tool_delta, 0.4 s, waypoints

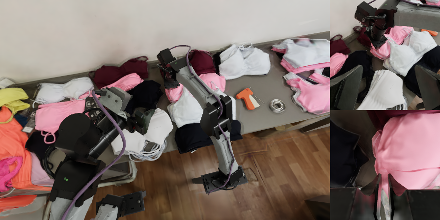R 27 702 469, -5 90 42, 100 2 7, 10. L -77 420 219, 56 11 82, 83 -1 -56, 86. Camera 802, 0 90 43, 100 0 0

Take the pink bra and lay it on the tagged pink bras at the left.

R536485464520504521490 L500500500500500500501
